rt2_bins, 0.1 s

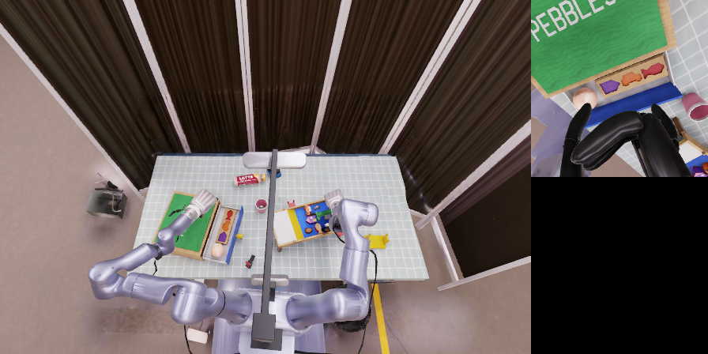R 444 -289 139, -28 5 -96, 94 23 -26, 20, tips -27 95 106, -49 112 132, -43 80 79, -55 82 65, -70 76 55. L 396 281 210, -9 -15 -98, 83 -55 0, 70, tips 32 81 127, 50 137 140, 44 69 83, 55 73 67, 70 70 57. Camera -106 -2 1348, 51 3 -86, 4 -100 -1

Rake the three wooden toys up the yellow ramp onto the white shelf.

0 126 134 128 128 128 128 255 128 128 128 128 128 128 128 128 128 128 128 128 128 128 128 128 128 128 128 128 128 66 128 128 128 128 128 128 128 128 128 128 128 128 128 128 128
